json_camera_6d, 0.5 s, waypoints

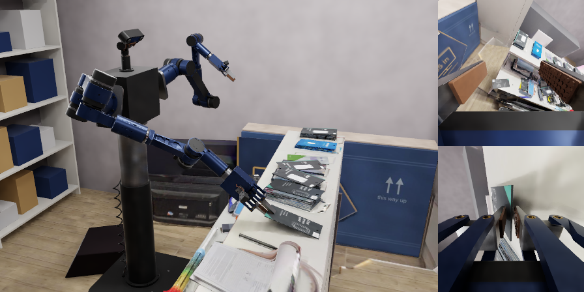R 167 217 1366, 75 66 -5, -57 68 47, 12. L 88 -377 2324, 74 67 -4, -2 -4 -100, 75. Camera 1022, 0 -94 -34
{"right": {"position": [0.167, 0.217, 1.366], "rotation": [-0.342, 0.321, -0.883, -0.565, 0.681, 0.466], "gripper": 0.012}, "left": {"position": [0.088, -0.377, 2.324], "rotation": [0.671, -0.742, 0.018, -0.018, -0.041, -0.999], "gripper": 0.075}}

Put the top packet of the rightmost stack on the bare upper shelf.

{"right": {"position": [0.164, 0.227, 1.370], "rotation": [-0.339, 0.321, -0.884, -0.569, 0.679, 0.465], "gripper": 0.024}, "left": {"position": [0.088, -0.377, 2.324], "rotation": [0.671, -0.742, 0.018, -0.018, -0.041, -0.999], "gripper": 0.075}}
